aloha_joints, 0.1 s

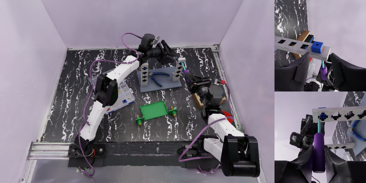R joints -2 60 17 39 -15 90, 339 -234 213, 97 24 -7, -7 0 -100, 22. L joints -35 143 135 -15 34 -72, 470 -173 215, 30 -90 -32, 4 -32 95, 45. Camera -186 13 939, 51 2 -86, 1 -100 -2
[-0.614, 2.499, 2.353, -0.255, 0.590, -1.262, 0.52, -0.029, 1.041, 0.299, 0.679, -0.264, 1.577, 0.25]

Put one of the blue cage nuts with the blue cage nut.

[-0.630, 2.547, 2.406, -0.277, 0.560, -1.279, 0.53, -0.029, 1.042, 0.300, 0.679, -0.264, 1.577, 0.00]
